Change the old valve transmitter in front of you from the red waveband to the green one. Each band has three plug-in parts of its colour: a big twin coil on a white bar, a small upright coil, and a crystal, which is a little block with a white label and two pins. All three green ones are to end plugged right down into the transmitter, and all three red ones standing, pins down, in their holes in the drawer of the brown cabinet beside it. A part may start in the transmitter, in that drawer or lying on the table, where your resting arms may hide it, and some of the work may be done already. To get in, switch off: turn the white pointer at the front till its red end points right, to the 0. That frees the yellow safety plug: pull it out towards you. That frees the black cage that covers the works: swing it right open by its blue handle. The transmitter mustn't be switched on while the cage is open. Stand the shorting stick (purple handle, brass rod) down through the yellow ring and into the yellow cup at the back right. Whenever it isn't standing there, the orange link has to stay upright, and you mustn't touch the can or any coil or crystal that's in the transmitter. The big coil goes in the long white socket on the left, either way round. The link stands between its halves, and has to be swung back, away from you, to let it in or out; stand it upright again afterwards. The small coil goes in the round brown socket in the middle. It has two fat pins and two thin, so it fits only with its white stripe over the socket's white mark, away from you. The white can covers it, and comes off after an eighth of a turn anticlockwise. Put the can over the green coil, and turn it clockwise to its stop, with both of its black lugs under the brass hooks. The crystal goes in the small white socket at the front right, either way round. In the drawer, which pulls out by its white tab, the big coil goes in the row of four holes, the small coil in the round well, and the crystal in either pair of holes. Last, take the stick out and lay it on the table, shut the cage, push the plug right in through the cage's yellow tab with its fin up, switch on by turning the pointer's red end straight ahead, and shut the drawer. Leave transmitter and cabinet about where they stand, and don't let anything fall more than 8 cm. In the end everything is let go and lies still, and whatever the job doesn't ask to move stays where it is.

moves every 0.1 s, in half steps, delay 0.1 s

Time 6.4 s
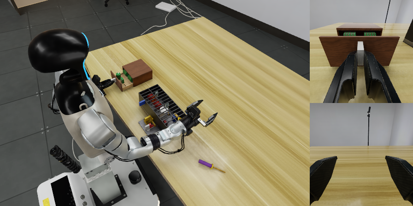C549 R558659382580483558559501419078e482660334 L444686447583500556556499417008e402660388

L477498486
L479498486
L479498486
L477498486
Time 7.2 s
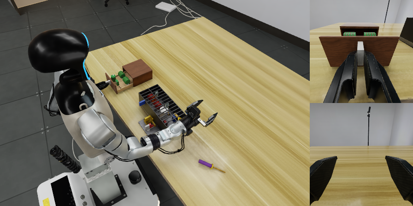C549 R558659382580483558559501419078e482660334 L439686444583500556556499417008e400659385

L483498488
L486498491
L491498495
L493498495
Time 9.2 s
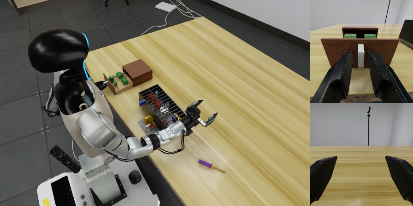C549 R558659382580483558559501419078e482660334 L437685443582498557557499418024e399659384

L503506497
L501508496
L501508496
L489508488
L479506482
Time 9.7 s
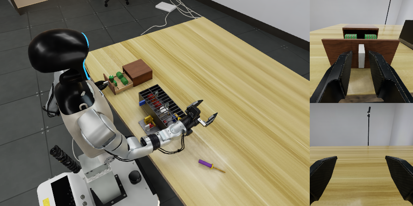C549 R558659382580483558559501419078e482660334 L436685443582499557557499418024e399658383

L462504474
L455504470
L455504472
L462504474
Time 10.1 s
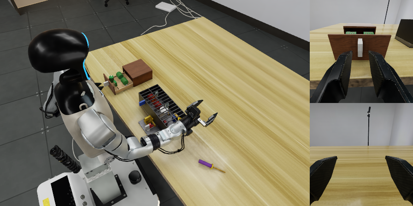C549 R558659382580483558559501419078e482660334 L430685438583499556556499417024e398657381

L493498466504516506500
L521492457511534512500
L554484441518558517500
L578480428523574521500
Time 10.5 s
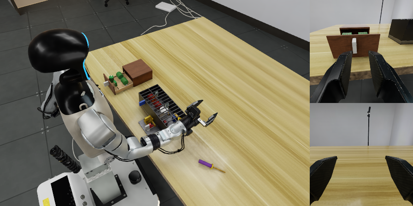C549 R558659382580483558559501419078e482660334 L431683432590499544544506410024e396656381

L589482421525582519500
L589482421528584518500
L586484424529584514500
L585486426530582512500
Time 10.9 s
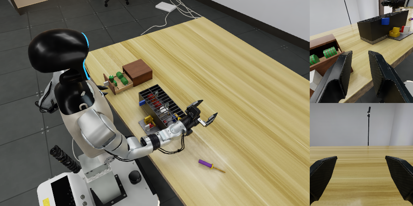C549 R558659382580483558559501419078e482660334 L446678421600504497496525403024e395654387

L580488428531580513500
L576490427533580514500e515494573
L572490427536580512505e526494579
L567492428536578512505
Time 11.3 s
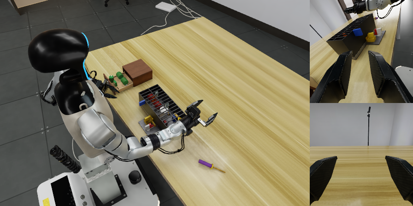C549 R558659382580483558559501419078e482660334 L460674410587515453451542424026e398654398

L563494429538576511505
L558496429542576513500
L553500432547572512500
L548504434550570513500e582480575
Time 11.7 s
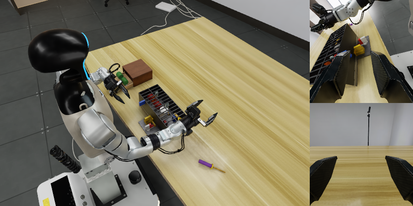C549 R558659382580483558559501419078e482660334 L473671398558532425424554465030e409654411

L544512439554564515500e590470569
L542520440558562516500
L541526444561556515500
L539532454568554513500
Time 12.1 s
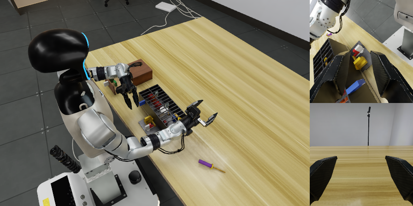C549 R558659382580483558559501419078e482660334 L482671387524560424417553515030e426650420

L536536468573548510500e616460513
L538536477576544507500e615450504
L531540490581540505500
L533538490580538500500
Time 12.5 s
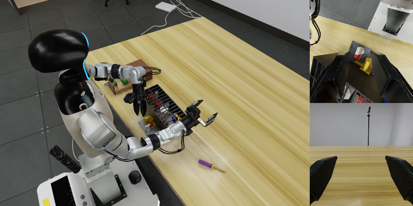C549 R558659382580483558559501419078e482660334 L488675379501587450427535559030e446644421

L532532500576532495500
L532524507570528493500e575450467
L528518512556520490500e557450475
L526514511546516490500
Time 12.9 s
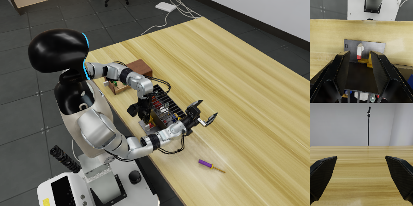C549 R558659382580483558559501419078e482660334 L491679377496599488444508582030e459639415

L519508511526506492500
L519498511514500490500
L519492513508496490500
L520490509505498491500
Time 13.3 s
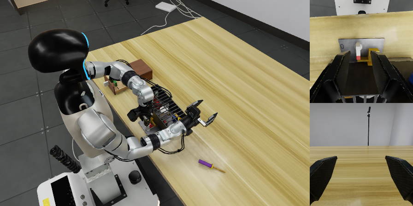C549 R558659382580483558559501419078e482660334 L491681377496600497447501585030e463636413

L519490507505498491500
L519490507503498491500
L519490507503498491500
L521490507503498491500
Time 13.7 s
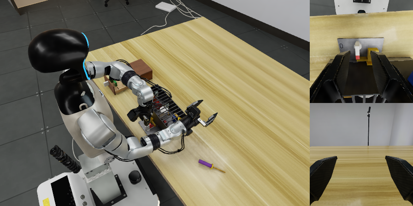C549 R558659382580483558559501419078e482660334 L491681377496600497447500585030e463636413

L521490507505498493500
L521490507505498493500
L519490507503498492500
L520488505503498491500
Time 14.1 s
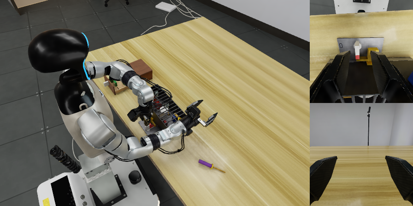C549 R558659382580483558559501419078e482660334 L491682377496600498447500585030e463636413

L520488505503498491500
L520488505503498491500
L520488505503498491500
L520488505503498491500
L523496506503498491493
L528500505503498491493
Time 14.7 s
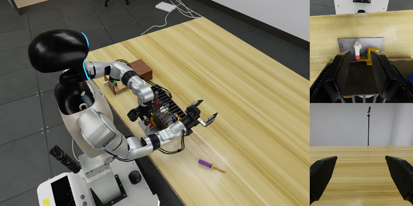C549 R558659382580483558559501419078e482660334 L491682377496600498447500585028e463636413

L529506508503496492495
L530506506503496492500e513472498
L529506508503496492500e515466499
L525506507505498493500
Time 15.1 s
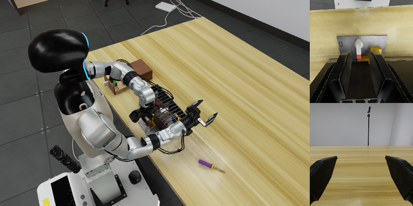C549 R558659382580483558559501419078e482660334 L494684377498600498447500585024e464635412

L519504507502496494500
L521496505503498492500
L521490505503498492500e508480501
L520490505503498492500e508480501
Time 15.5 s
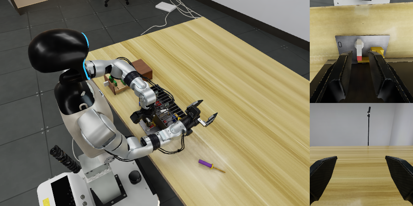C549 R558659382580483558559501419078e482660334 L494686377497600498447500585024e465633412

L518488504503498492500
L517490506503496492500
L520488505503498492500
L521488505503498492500
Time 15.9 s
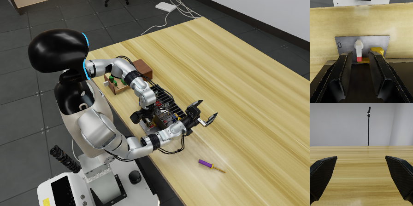C549 R558659382580483558559501419078e482660334 L493686377496600498447499585024e465632412

L521486505503498492500
L521486505503498491500
L521486505503498491500
L521486505501498490500
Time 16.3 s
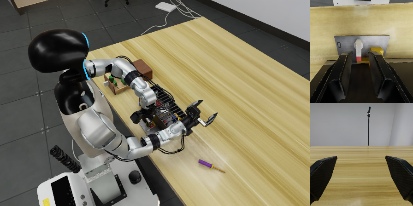C549 R558659382580483558559501419078e482660334 L493686377496600498447499585024e465632412

L521488505503498491500
L521488505503498491500
L522488503503498492500
L521496505503498491500
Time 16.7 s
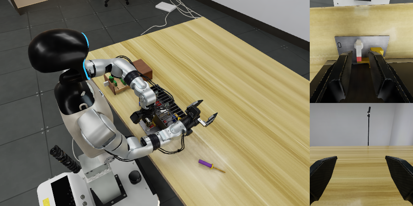C549 R558659382580483558559501419078e482660334 L493686377496600498446499584024e465632412

L521502505503498491500
L520506505503498491500
L521508505503498491500
L521508505503498491500e510482495
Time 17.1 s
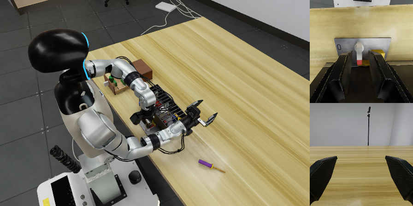C549 R558659382580483558559501419078e482660334 L493688377496600497446500584024e465632412

L521508507503498491500e510480495
L519504507505498493500
L517500506502498494492
L521492505503498492492
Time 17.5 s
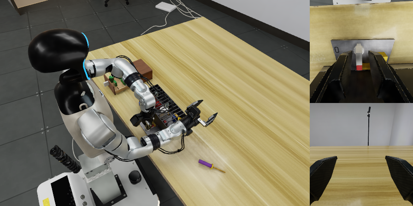C549 R558659382580483558559501419078e482660334 L493691377496600498446499584021e466632411

L521490505503498492487
L521490505503498492489
L521488505503498491491
L521488507503498491494
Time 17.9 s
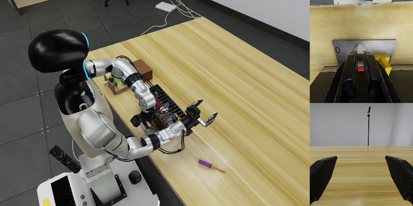C549 R558659382580483558559501419078e482660334 L493691377497600497446500584008e466632411

L521488507503498491495
L521488507503500492495
L521488507505500493493
L521488507505500493493
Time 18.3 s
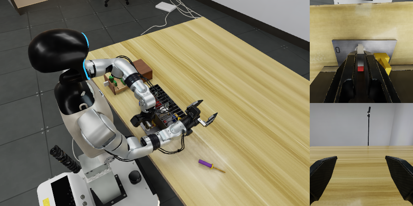C549 R558659382580483558559501419078e482660334 L493691377497600497446501584008e466632411

L521488507505498493493
L521488507503498492493
L521488507503498491493
L521488507503498491493
L521488507503498492493
L521488507503500492493
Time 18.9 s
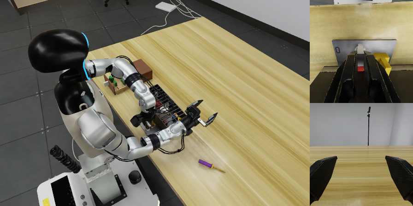C549 R558659382580483558559501419078e482660334 L493691377497600497446501584008e466632411

L521488507505500493493
L521488507505498493493
L521488507505498493493
L521488507503498491493
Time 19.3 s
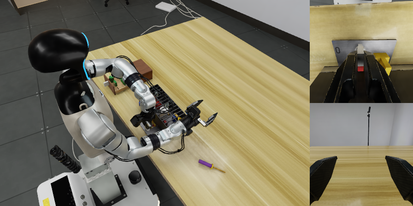C549 R558659382580483558559501419078e482660334 L493691377497600497446500584008e466632411

L521488507503498491493
L515492505503506492493
L509494505502512494493
L505498504502518494493
L501500503502520494493
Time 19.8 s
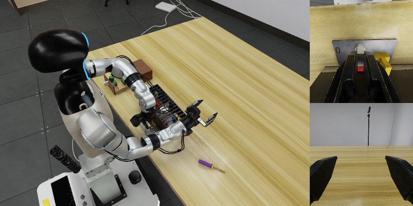C549 R558659382580483558559501419078e482660334 L493691377497600497449501586008e466631411

L501500503504530495493
L501500503505540493493
L501500503504548495493
L503500503503550497493
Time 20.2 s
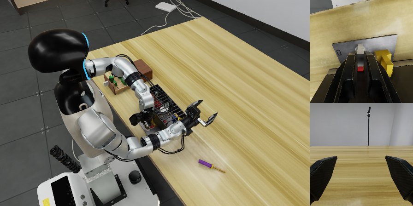C549 R558659382580483558559501419078e482660334 L493691377500600498465502594008e467630411

L502500505503550499493
L502500505503550499493
L502500505501550498493
L502500505501550498493
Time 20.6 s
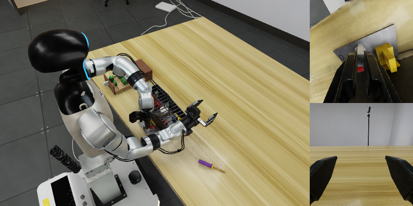C549 R558659382580483558559501419078e482660334 L493691377499600499493501600008e468628409

L502500505501550498493
L502500505501550498493
L503500503503550499493
L503500503503548499493
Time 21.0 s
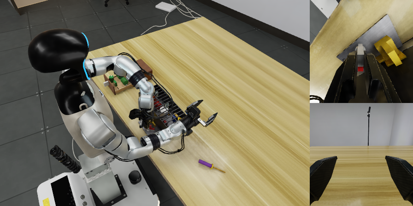C549 R558659382580483558559501419078e482660334 L493691377499600499520501598008e470626407

L502500505503548499493
L504498506501548498493
L504498506501548498493
L505498504500548500493
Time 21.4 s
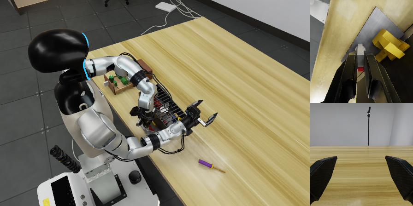C549 R558659382580483558559501419078e482660334 L493691377500600499546501589008e471625405

L504498501500548500493
L503498503500548500493
L504498501501548498493
L504498501501548498493
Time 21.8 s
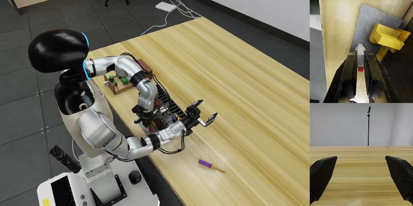C549 R558659382580483558559501419078e482660334 L493691378500600499569501573008e472623404

L504500501502548501493
L504498501502548501494
L504498501502532501493
L503498499500516500493
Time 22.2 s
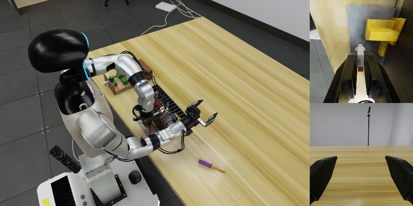C549 R558659382580483558559501419078e482660334 L493691378499600499585501553008e472621403

L503498499500506500493
hold
hold
hold
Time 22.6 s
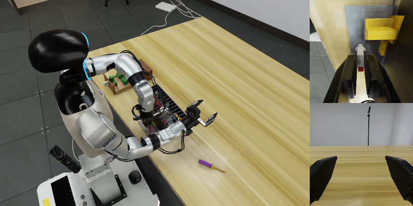C549 R558659382580483558559501419078e482660334 L493691378499600499585501552008e472621403

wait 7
L503498499500504500514
L503498499500504500514
L504498499501502498511
L511496499
L511494499
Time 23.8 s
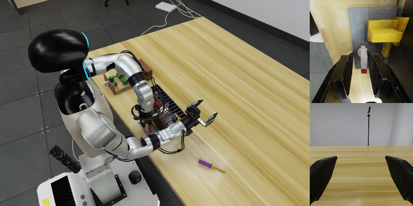C549 R558659382580483558559501419078e482660334 L492692378498600499586502551020e472621403

L511494499
L511494499
L511480499
L511466499
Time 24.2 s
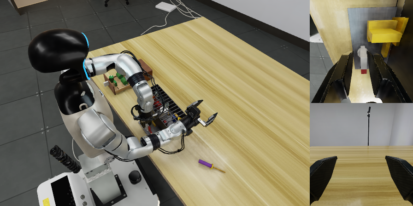C549 R558659382580483558559501419078e482660334 L491691378498600499586503551020e472620403

L513448498
L516436497
L516438497
L515444499
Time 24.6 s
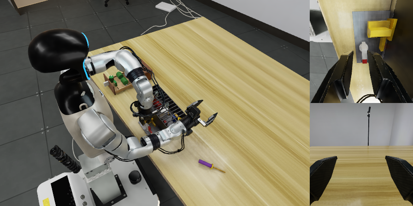C549 R558659382580483558559501419078e482660334 L491684378497600499586503551021e472617405

L511462499494486492500
L506474500487470489500
L503482499481448487500
L501482496482436485500
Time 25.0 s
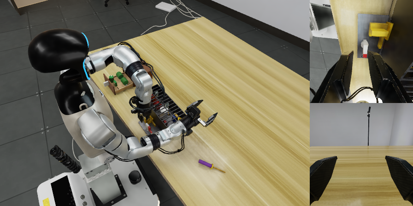C549 R558659382580483558559501419078e482660334 L489680379498600493577505564021e469615409

L503484497484426484500
L506484500488422485500
L511488506495420490505
L514488509499418491505
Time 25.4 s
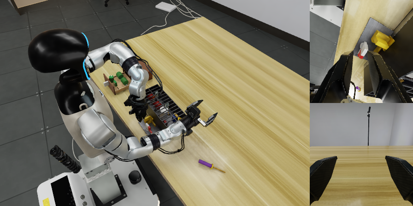C549 R558659382580483558559501419078e482660334 L487680379508599488542508590023e464617417

L518490515502416494500
L523488521504416495500
L526490522506418496500
L527490526508418496500
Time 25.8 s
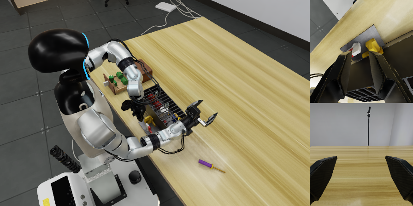C549 R558659382580483558559501419078e482660334 L488680382511599495496506600025e461619420

L528494524508426496500
L529494525506432494500
L529496521506444494500
L528494516505452493500
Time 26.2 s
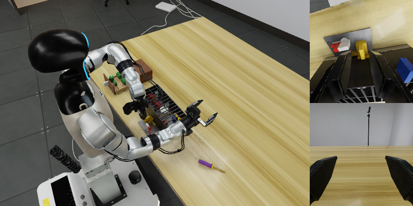C549 R558659382580483558559501419078e482660334 L489681386509600503457501590025e461622420

L526492511505472493500
L525488509503484492500
L523486506503494491500
L524486504501496490500
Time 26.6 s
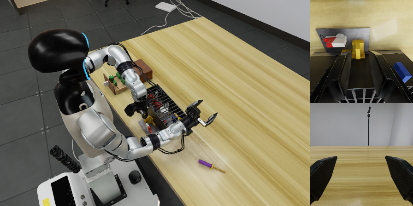C549 R558659382580483558559501419078e482660334 L489682387507600505447500585025e461623420

L522488503501498490500
L522488503501500490500
L522488503503500491500
L521486505503500491500
L523486506503498491500
L523486506501498490500
L523486506501498490500
L523486506501498490500
L522486503503498491500
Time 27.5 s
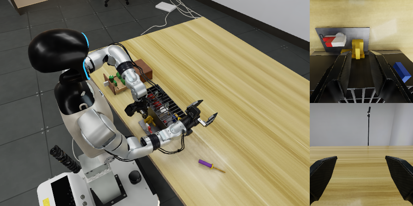C549 R558659382580483558559501419078e482660334 L489682387507600505446500584025e461623420

L521488505503498491500
L534494505502498488495
L545500509503498484495
L545510511503498484500
L536514512505500487500
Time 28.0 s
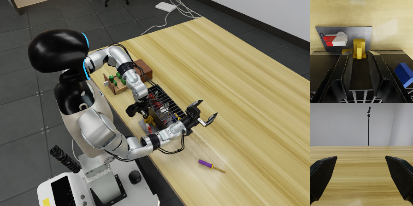C549 R558659382580483558559501419078e482660334 L492684387508600505446501584021e461624419

L530514512504500489500
L528504510504500489500
L526502509504498489500
L527502507504500489500
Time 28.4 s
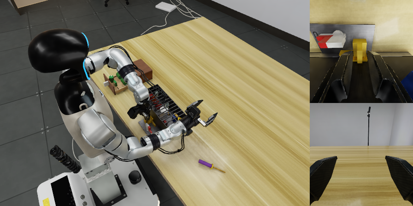C549 R558659382580483558559501419078e482660334 L492687387509600504446501584021e462626419

L526504509504500489500
L528504510506500489500
L526504509505500491500
L526500509503500491500
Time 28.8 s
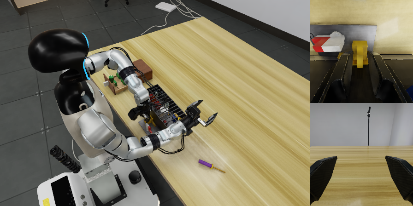C549 R558659382580483558559501419078e482660334 L492690387509600505446501584021e462627418

L526494509504500489479
L525490509504500489479
L524490510505498491491
L523490508503498491494
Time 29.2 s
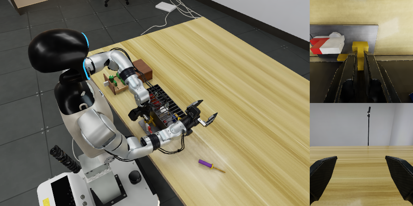C549 R558659382580483558559501419078e482660334 L493691387509600505446501584008e462628418

L523490508503498491494
L523490508503500491494
L523490508503498491494
L523490508503498491494
L523490508503498491494
L523490508503498491494
L523490508503498491494
L521490507503500491494
L521490507503500491494
L521490507503500491494
L523490508503500491494
L523490508503500491494
L521490507503500491494
L521490507503498491494
L521490507503498491494
L521490507503498491494
L521490507503498491494
L512490502503498492494
L503490497502498494494
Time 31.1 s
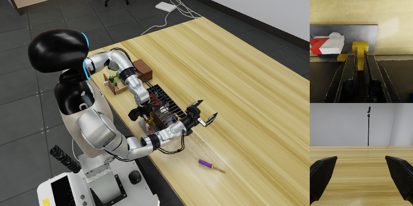C549 R558659382580483558559501419078e482660334 L493691387509599505447500585008e462628418

L501492496
L498492493
L493492491
L489492488
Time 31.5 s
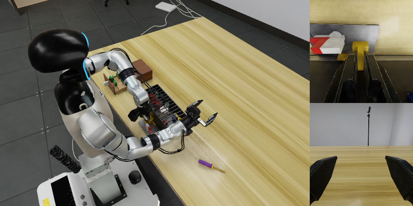C549 R558659382580483558559501419078e482660334 L493691387512599506444501583008e462628418

L484492484
L486492485
L484492484
L491494489
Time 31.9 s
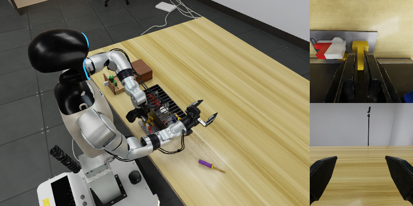C549 R558659382580483558559501419078e482660334 L490690385512599506445501583008e461628418

L494496494
L495498496
L495498496
L495498496
